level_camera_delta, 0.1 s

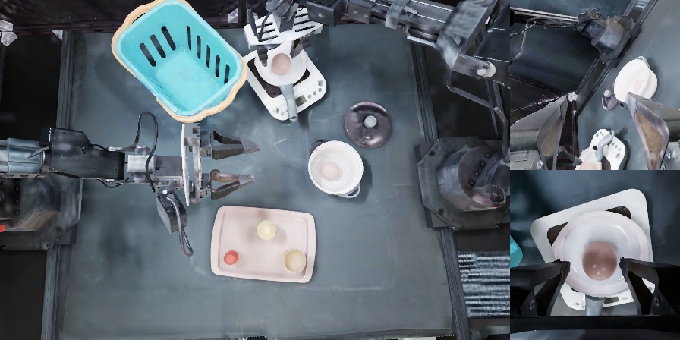R 61 666 391, -4 100 1, 96 3 29, 57. L -2 536 119, 99 11 0, -9 83 -55, 64. Camera 739, 1 98 20, 100 -1 0

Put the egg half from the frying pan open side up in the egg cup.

R506513497498500498501 L518461521525487500501
